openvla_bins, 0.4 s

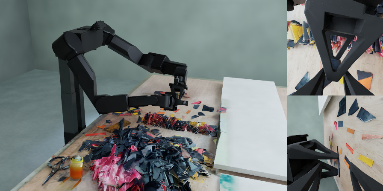R 182 34 1944, 43 2 90, -10 100 2, 50. L 188 28 1960, -18 95 -26, -96 -11 27, 30. Camera 812, 0 -94 -34

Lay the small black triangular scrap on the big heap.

128 128 128 128 128 128 120 128 128 128 128 128 128 0
